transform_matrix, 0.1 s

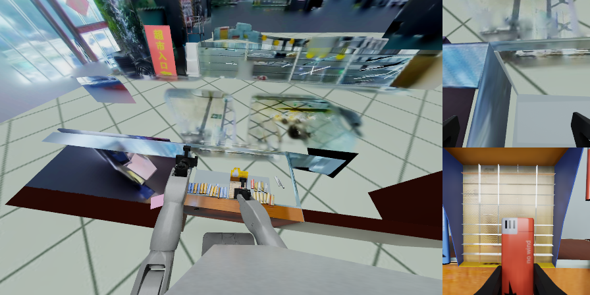R 410 -68 105, 37 -3 -93, -9 -100 0, 24. L 596 293 277, 79 9 -61, -2 -99 -17, 89. Base. Camera 160 60 1003, 58 1 -81, 1 -100 -1
right matrix: 0.923 -0.093 0.373 0.410 -0.087 -0.996 -0.032 -0.068 0.375 -0.003 -0.927 0.105; gripper: 0.024
left matrix: 0.618 -0.021 0.786 0.596 -0.143 -0.986 0.086 0.293 0.773 -0.166 -0.612 0.277; gripper: 0.089
base: 0.000 0.000 0.000

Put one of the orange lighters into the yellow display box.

right matrix: 0.921 -0.088 0.379 0.413 -0.082 -0.996 -0.034 -0.063 0.380 0.000 -0.925 0.106; gripper: 0.000
left matrix: 0.617 -0.021 0.786 0.596 -0.143 -0.986 0.086 0.293 0.774 -0.166 -0.612 0.277
